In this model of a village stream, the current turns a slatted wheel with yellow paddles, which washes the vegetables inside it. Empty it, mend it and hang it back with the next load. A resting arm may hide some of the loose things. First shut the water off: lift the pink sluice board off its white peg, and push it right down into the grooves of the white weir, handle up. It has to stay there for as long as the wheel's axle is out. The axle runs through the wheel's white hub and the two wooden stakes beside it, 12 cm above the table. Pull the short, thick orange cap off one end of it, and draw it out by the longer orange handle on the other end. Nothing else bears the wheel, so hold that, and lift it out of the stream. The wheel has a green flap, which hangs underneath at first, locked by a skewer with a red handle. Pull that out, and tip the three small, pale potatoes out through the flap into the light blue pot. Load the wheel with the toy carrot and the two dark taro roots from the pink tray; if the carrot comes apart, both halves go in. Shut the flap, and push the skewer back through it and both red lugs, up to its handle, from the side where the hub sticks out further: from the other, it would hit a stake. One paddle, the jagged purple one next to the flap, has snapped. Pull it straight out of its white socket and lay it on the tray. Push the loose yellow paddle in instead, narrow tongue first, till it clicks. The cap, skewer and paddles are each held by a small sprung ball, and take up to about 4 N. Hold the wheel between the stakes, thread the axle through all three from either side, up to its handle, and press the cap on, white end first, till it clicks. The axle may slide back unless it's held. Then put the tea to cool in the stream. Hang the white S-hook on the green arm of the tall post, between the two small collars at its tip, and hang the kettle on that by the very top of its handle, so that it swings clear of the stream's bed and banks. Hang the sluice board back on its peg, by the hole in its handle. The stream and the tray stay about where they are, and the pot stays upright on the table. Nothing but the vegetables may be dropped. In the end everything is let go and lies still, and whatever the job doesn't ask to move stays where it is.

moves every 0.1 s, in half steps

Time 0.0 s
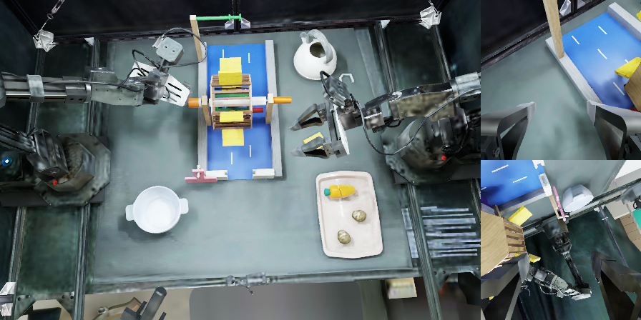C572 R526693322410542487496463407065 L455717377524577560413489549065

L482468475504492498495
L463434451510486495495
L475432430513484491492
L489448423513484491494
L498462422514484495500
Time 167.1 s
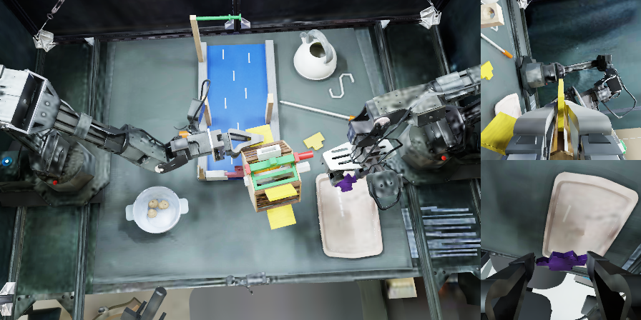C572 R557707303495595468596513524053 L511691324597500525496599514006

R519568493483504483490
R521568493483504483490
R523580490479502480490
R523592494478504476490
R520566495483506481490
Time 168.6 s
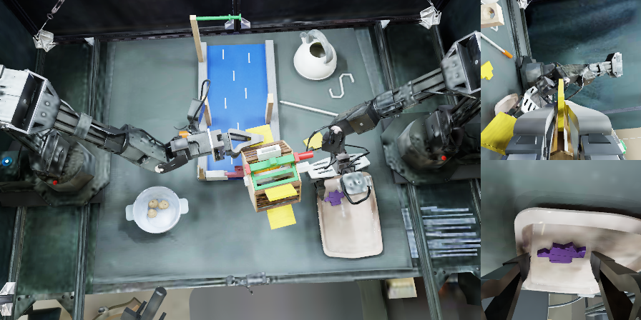C572 R559740302510584446597503522063 L511691324597500525496599514006

R520508495499502492500
R516506497498502494500
R512504499
R506502498
R504502500
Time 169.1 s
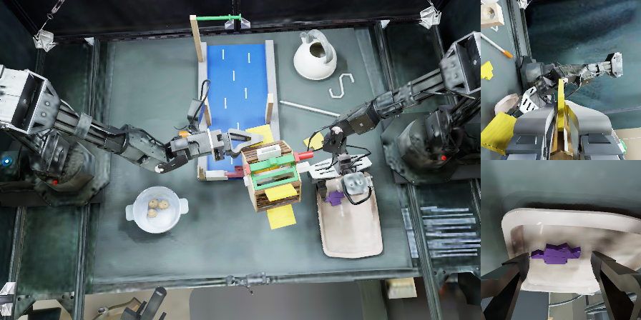C572 R561741302511583445598501521064 L511691324597500525496599514006

R504502500
R501466510502496500500
R496432522
R481440547504492502500
R463466570507490509500
R458486581509490509500
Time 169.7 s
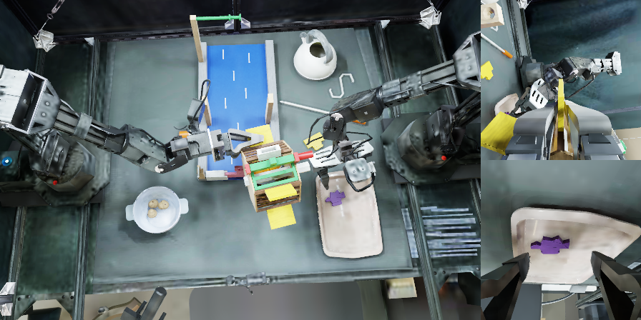C572 R562734308516584448597498526064 L511691324597500525496599514006

R458492583509488509500
R458494583510486507500
R458494581510486507500
R458494583509486509500
R458492583509486509500
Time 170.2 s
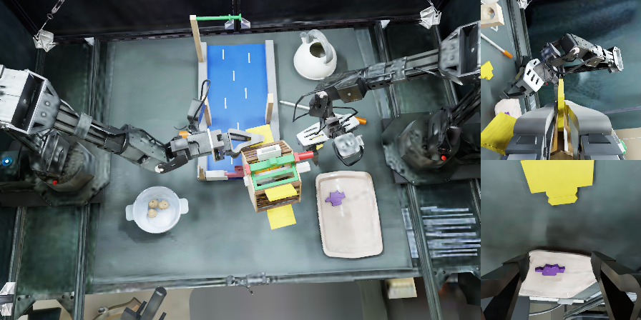C572 R555734327519587455593499537064 L511691324597500525496599514006

R460492579509488509500
R468494556506492506500
R470492548506494506500
R473492544506494506500
R473492544506494506500
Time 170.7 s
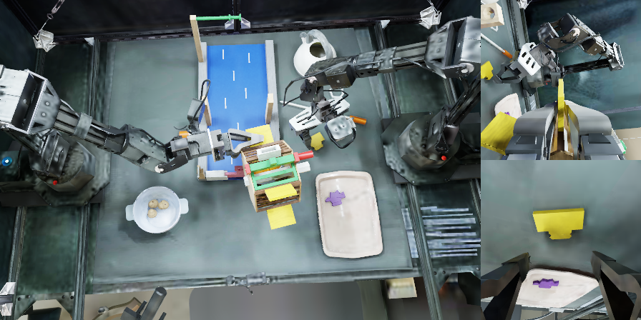C572 R552734337520589459591499542064 L511691324597500525496599514006

R475492540506494506500
R475492534506496506500
R478492526504496506500
R478490525504496506500
R480490525504496506500
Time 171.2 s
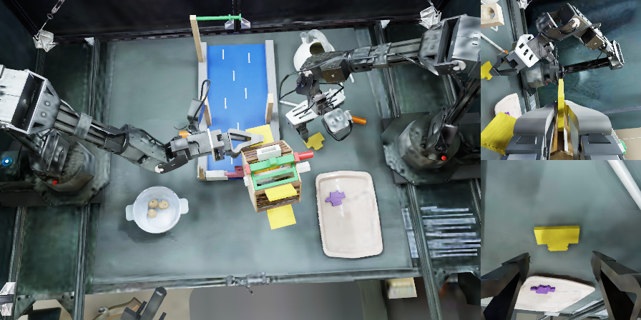C572 R550734343521590462589498546064 L511691324597500525496599514006

R480490527504498506500
R478490525504498506500
R481492519504498506500
R483490513504498506500
R485490511502500506500
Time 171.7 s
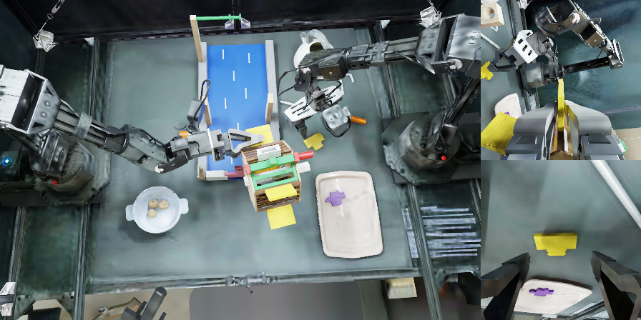C572 R549735345521590463588498547064 L511691324597500525496599514006

R485492509502500506500
R483490509502500506500
R483492509502500506500
R488492505
R492494503
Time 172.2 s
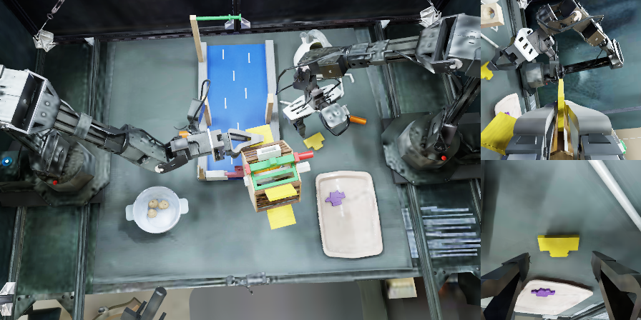C572 R547734346520591463588500547064 L511691324597500525496599514006

R494496504
R496496502
hold
hold
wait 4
R505516492
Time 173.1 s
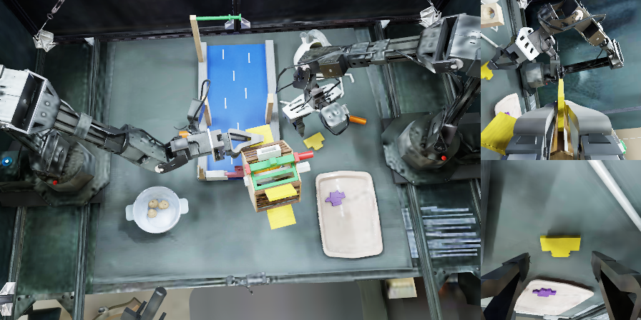C572 R547733346518591464588501547064 L511691324597500525496599514006

R507530486
R511530485
R513532483
R515532481
R516532479
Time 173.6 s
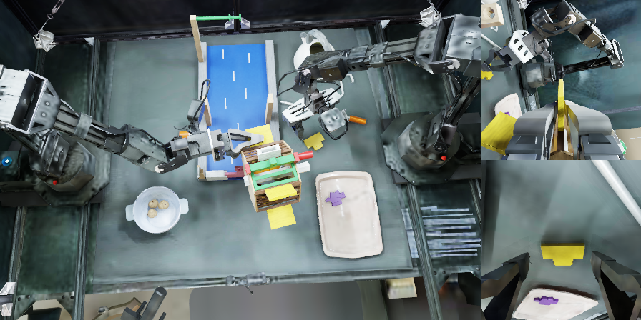C572 R547737346516592464589502546064 L511691324597500525496599514006

R517528481500498494500
R517526483
R515526485
R515528485498498494500
R515526487498498494500
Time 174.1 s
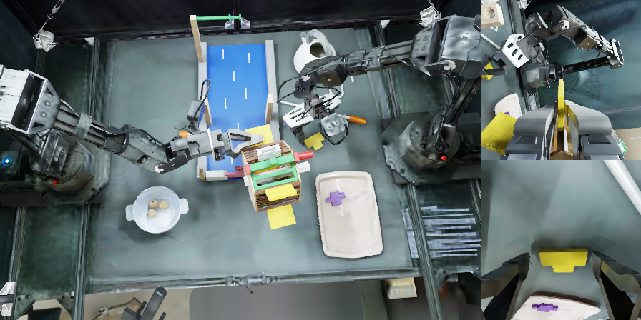C572 R547741344516592465589502546064 L511691324597500525496599514006

R515518487
R513514489
R513512489
R513512489
R513510489
R513510489
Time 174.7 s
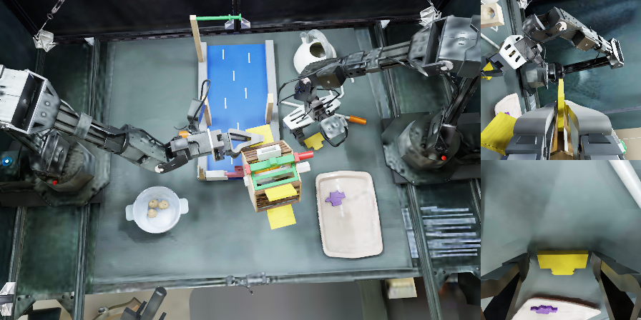C572 R548743343517592465589501546064 L511691324597500525496599514006

R511508493
R508504495
R506504496
R504504496
R504504498
R504504498
R504504498
R504504498
R504504498
R504504498
R504504498
R504504498
R504504498500500498480
R504504498500500498480
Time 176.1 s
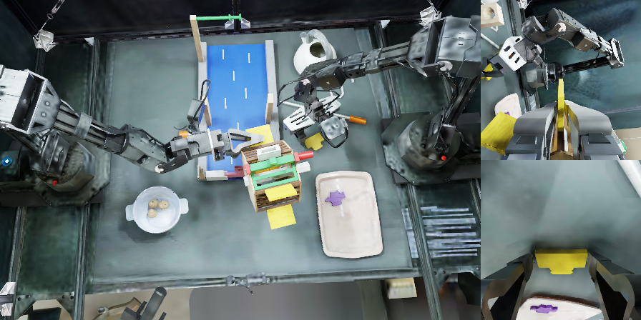C572 R548743343518592464589501546055 L511691324597500525496599514006

R506504500500500498488
R504502500500500500492
R504504502500500498492
R506504502500500498492
R504464500
R504424500502500500490
R494388498514504507490
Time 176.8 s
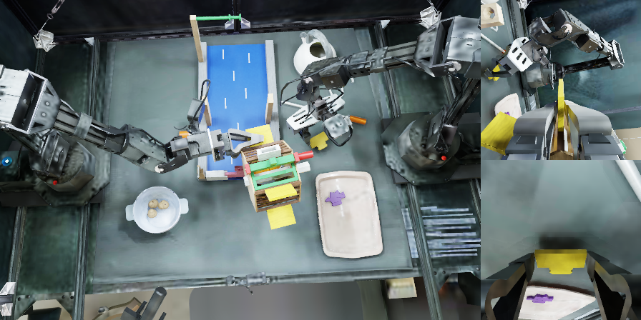C572 R551737342521591464589498546053 L511691324597500525496599514006

R478370496525506516490
R471364490535506521490
R467362488539506521490
R463362487540506523490
R461362485540506523490
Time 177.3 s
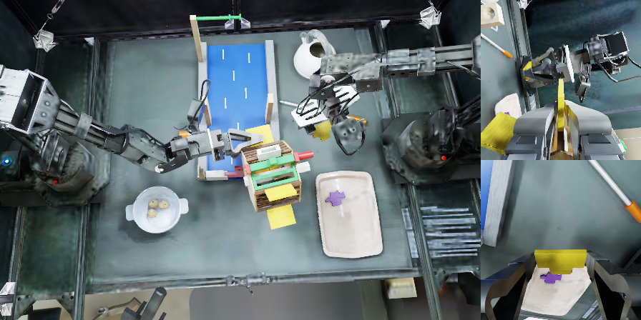C572 R547710339511599490591494541053 L511691324597500525496599514006

R457362485540506523490
R457362483540506523490
R453366481540508523490
R451366480540508523490
R448370476540508523490
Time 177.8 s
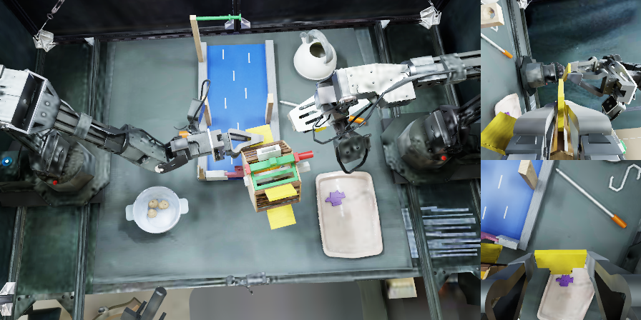C572 R540687335500598518593493536053 L511691324597500525496599514006

R444376474540508523490
R438384471538508523490
R434388469538508523490
R428400465538510523490
R423412458538510523490
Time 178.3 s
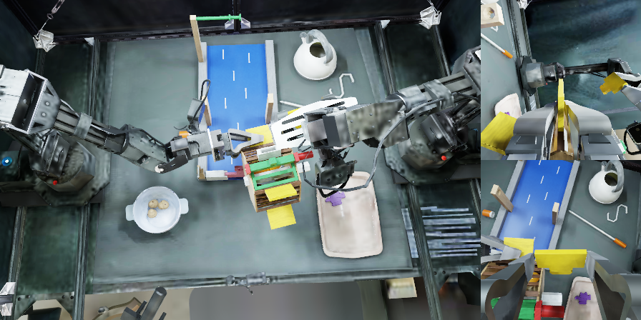C572 R525664326490585551595494529053 L511691324597500525496599514006

R427442461532510522490
R438464467525508520490
R450476476517508517490
R459478481513506517490
R469478488509504515490
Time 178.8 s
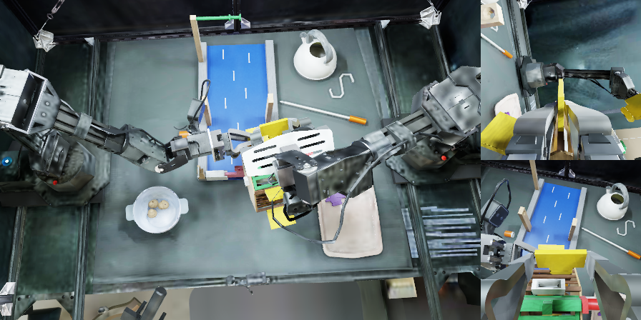C572 R513661318486574566597496525053 L511691324597500525496599514006

R482484493503504512490
R492490495499502510490
R496492498499502510490
R496494496499502510490
R496496496499502508490
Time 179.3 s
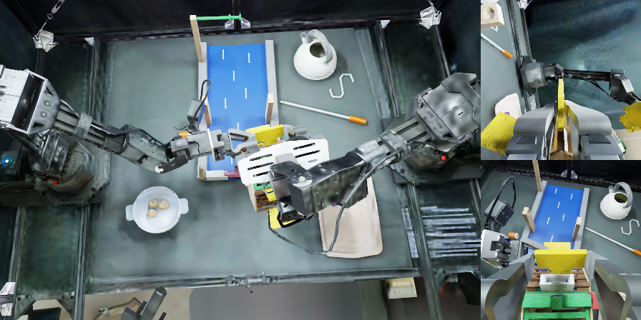C572 R512663316485572568597498524053 L511691324597500525496599514006

R496500498
R498498498
R498494500
R498490502
R498488504
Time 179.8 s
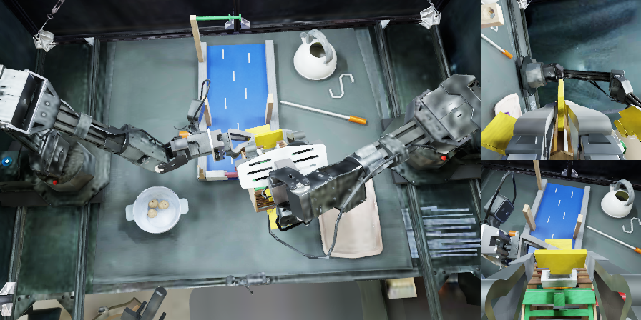C572 R511665315485572568597498523053 L511691324597500525496599514006

R500486506
R500484506500500506490
R500484504500500506490
R500482506
R502486504
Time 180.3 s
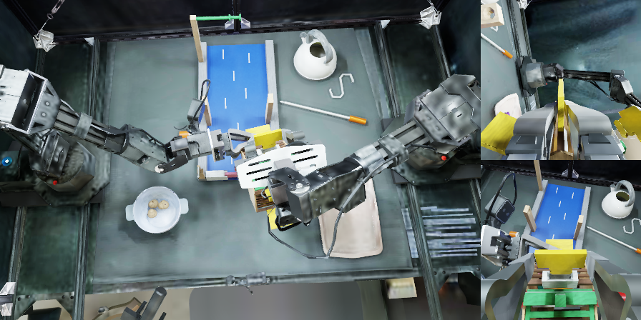C572 R511665315484571568597499524053 L511691324597500525496599514006

R502486502
R500488504
R500492502
R500496500
R500496502
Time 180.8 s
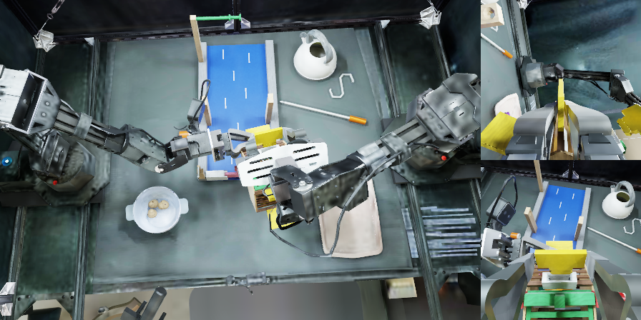C572 R511664316483571568597500524053 L511691324597500525496599514006

hold
hold
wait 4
R498504498498500502490
R498506498
R498508496496498502490
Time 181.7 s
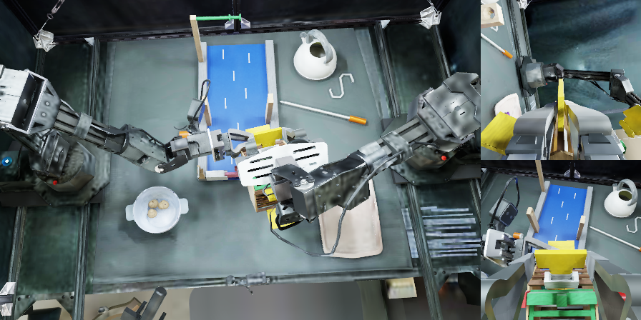C572 R511663315482572567597503524053 L511691324597500525496599514006

R498512496496496502490
R500516496
R502522496
R504522496
R504524494
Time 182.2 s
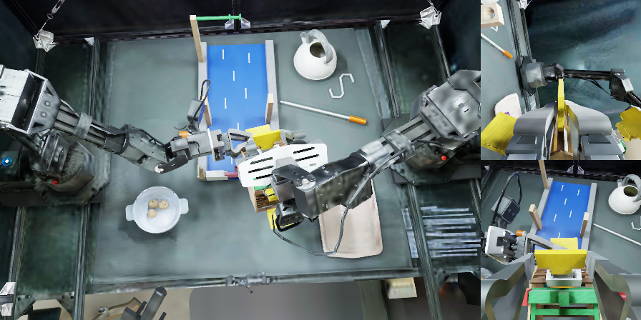C572 R510665315480573566597505524053 L511691324597500525496599514006

R505524490
R507526484
R507528480
R508530478
R508530476
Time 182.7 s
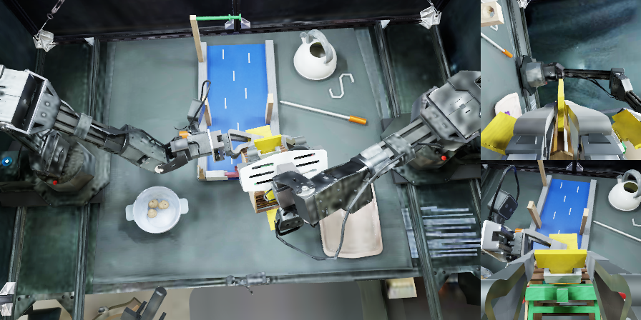C572 R511668313480573566597506523053 L511691324597500524496599514006

R508532474
R506530476502496494490
R503526480502496494490 L498500504
R503524482500496494490 L500498506
R503520488500496494490 L500498504
R500516494502496494490 L500498504
R500512500502496494490 L500498504
R500506504500496494490 L500498504
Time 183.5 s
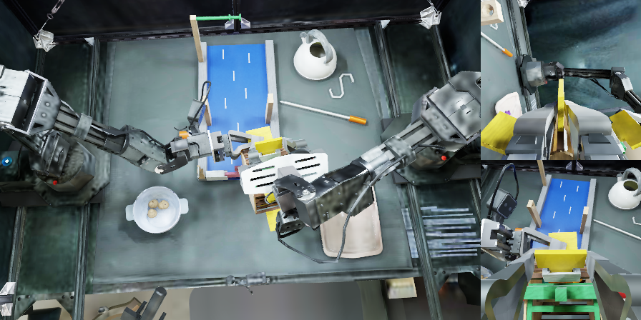C572 R511669313480572566597506523053 L511691323597500524496599514006

R498508504500496494490 L500498504
R500508504500496494490 L500498504
R500510500
R500510500
R500510500
R500508498
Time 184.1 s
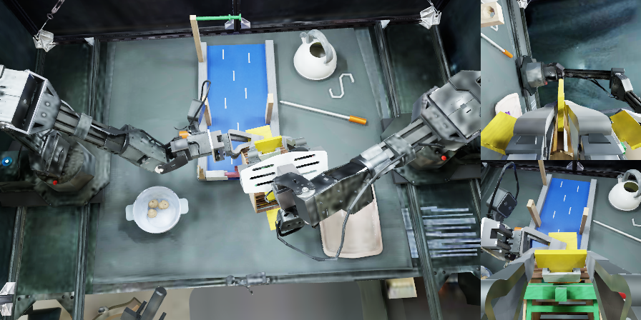C572 R511669313480573566597505524053 L511691324597500524496599514006

R500510500
R500508498
R500508500
R500506500
R500506500
R500506498
R500504498
R500504498
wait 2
R501510490
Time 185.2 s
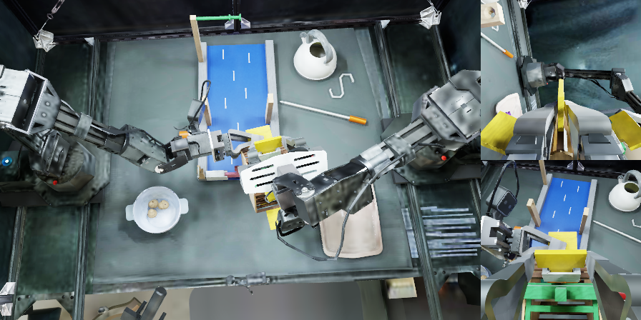C572 R511669313480573566597504525053 L511691324597501524496599514006

R503516482
R506520476
R506520472
R507524464
R507526458 L500494500
